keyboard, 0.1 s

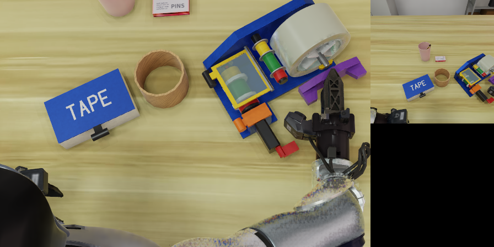R 114 813 324, 7 2 100, -1 100 -2, 34. L -316 792 131, 57 82 -8, -15 20 97, 40. Camera 877, -14 94 31, 99 14 0

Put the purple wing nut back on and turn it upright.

R> w1 x34
